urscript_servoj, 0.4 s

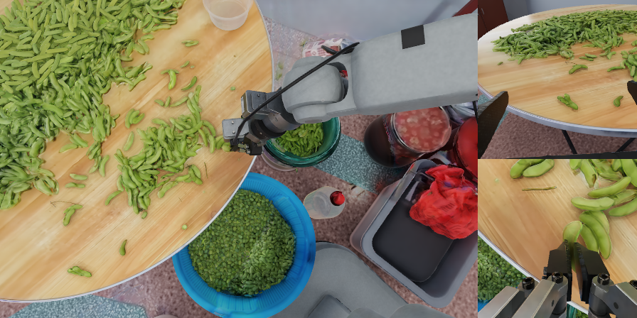R joints 66 45 -117 106 101 -31 -10, 499 -142 806, 25 32 -91, 78 -62 0, 9. L joints 99 -64 -72 -133 -39 32 25, 418 351 906, 93 -21 -29, -22 -98 0, 100. Camera 356 -15 1517, 16 -16 -97, -70 -71 1
servoj([1.1557, 0.7932, -2.0461, 1.8450, 1.7614, -0.5450, -0.1755]) # right
rq_move(232) # right
servoj([1.7296, -1.1194, -1.2553, -2.3206, -0.6720, 0.5574, 0.4388]) # left
rq_move(0) # left

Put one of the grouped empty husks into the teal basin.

servoj([1.1748, 0.7770, -2.0644, 1.8387, 1.7093, -0.5422, -0.2378]) # right
rq_move(246) # right
